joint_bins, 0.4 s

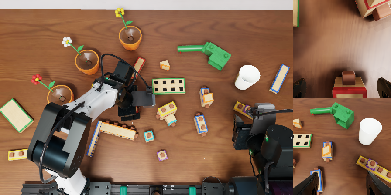R joints 4 25 38 -48 1 1, 207 -246 225, 81 1 -58, 2 -100 0, 51. L joints -23 106 58 -32 19 62, 301 71 29, 5 -36 -93, -100 -8 -2, 75. Camera 24 31 901, 34 0 -94, 0 -100 0

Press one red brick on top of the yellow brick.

128 128 128 128 128 128 146 128 128 125 128 126 125 212
